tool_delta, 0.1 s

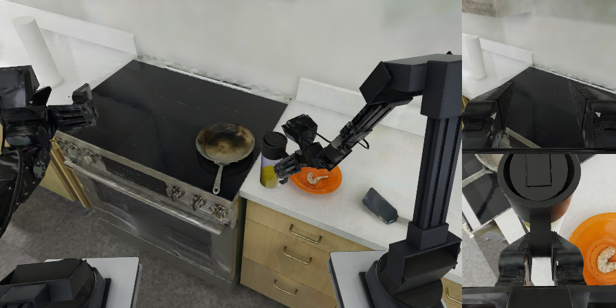R 158 677 594, -36 73 58, 85 1 52, 18. L -307 345 489, -10 4 99, 99 -5 10, 66. Camera 795, 1 73 68, 100 -1 0

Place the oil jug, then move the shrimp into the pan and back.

R531503473500503500482 L500500500
